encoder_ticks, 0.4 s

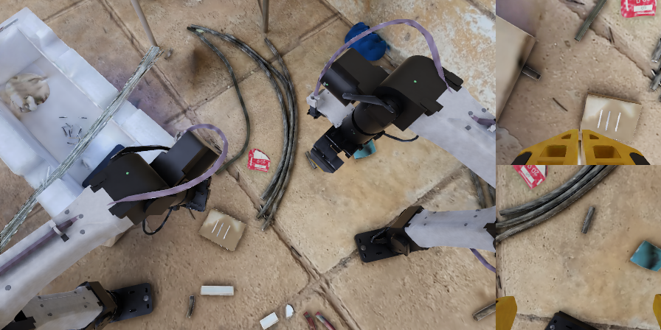R joints 32 78 79 -82 0 0, 210 -223 211, 14 9 -99, 53 -85 0, 94. L joints -58 88 79 -66 -8 -31, 192 90 177, 25 -14 -96, -44 -90 1, 1. Camera -3 -1 796, 33 -4 -94, -21 -98 -3
2407,2936,2948,1115,2048,2047,94,1388,3053,2946,1301,1962,1700,1

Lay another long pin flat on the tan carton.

2407,2936,2948,1115,2048,2047,94,1309,3099,2865,1387,1975,1670,0
